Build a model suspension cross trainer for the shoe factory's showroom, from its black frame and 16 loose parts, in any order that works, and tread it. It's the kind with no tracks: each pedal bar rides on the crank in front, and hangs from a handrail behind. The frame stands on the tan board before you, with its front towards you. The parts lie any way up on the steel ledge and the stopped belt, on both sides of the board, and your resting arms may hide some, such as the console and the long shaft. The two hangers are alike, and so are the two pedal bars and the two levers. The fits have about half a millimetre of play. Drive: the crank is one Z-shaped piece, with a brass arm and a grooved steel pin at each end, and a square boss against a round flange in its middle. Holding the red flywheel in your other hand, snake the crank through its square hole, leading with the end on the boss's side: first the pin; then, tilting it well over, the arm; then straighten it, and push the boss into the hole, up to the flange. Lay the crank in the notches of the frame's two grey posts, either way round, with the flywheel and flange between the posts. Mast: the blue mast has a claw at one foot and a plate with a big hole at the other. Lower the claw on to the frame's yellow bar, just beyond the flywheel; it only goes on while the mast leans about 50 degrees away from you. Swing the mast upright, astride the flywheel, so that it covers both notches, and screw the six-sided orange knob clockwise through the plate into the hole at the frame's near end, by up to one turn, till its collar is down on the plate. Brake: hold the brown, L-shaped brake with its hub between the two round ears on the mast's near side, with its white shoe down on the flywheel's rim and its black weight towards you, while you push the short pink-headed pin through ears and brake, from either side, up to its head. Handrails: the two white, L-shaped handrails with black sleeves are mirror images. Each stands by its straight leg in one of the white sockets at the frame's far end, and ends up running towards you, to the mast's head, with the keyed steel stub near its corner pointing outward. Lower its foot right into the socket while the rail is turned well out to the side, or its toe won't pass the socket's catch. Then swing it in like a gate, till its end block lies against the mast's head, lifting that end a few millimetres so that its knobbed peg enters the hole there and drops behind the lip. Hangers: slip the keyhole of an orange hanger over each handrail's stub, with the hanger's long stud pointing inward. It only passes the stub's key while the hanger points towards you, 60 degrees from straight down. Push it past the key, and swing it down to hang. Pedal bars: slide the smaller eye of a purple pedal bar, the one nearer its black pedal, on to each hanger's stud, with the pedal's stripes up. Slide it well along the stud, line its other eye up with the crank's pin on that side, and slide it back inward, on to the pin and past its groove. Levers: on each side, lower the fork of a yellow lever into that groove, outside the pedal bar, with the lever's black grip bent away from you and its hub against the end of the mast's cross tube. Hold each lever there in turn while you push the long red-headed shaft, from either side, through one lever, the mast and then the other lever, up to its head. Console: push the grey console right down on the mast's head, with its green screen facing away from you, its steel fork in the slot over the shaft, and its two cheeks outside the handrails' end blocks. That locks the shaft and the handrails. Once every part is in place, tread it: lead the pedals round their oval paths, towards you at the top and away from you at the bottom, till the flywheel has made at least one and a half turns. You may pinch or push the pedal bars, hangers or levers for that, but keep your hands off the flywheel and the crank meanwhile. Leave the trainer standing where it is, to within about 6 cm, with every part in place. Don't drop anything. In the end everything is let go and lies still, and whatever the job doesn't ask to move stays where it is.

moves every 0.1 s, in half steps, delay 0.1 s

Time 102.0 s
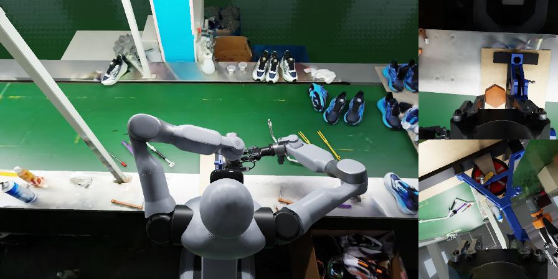C557 R526779400403524492496453412039e633710339 L524777372508599510400509495036e432664369

R507524461474510505500 L461556465493504505490e484536518
R505526461474510505500 L460554467493504505490e482540516
R505528461476510505500e506500487 L457552465493504505490
R507528463474510505500e507498489 L456552469495504505490
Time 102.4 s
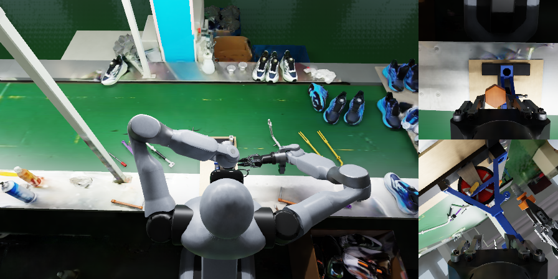C557 R527784392402519495492438422039e635712335 L516788365505600506400505498036e430670372

R507528463476508505500 L456550469495502505490
R507532463474510505500 L469554478
R507534461474510505500 L484554488
R506532465478508503500 L491548491
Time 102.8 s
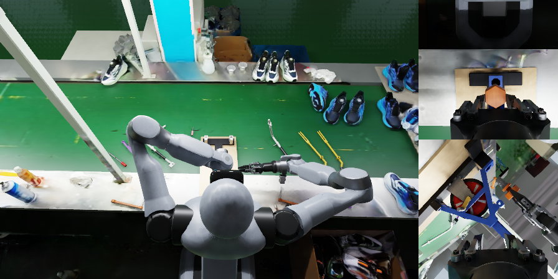C557 R529789385401514499490425434039e636713333 L510798361504600504400504500036e428675374

R503520477486506502500e499494504 L493530495498502502490e500530512
R502518482488504503500e495492511 L496512497e495522507
R501518480488504502500
R504520481488504502500
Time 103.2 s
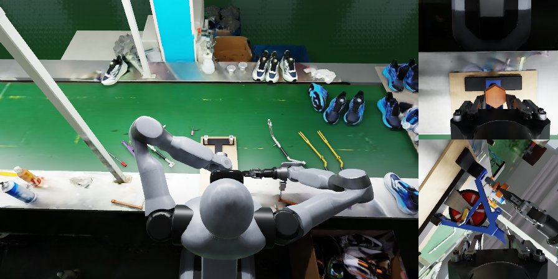C557 R529793381401512502489418443039e636713332 L508804360503600503400503501036e429680376

R504516483490504501500
R502516486490502501500
R502514488492504501500e492494515
R502516486492504501500e492492519 Le492512503
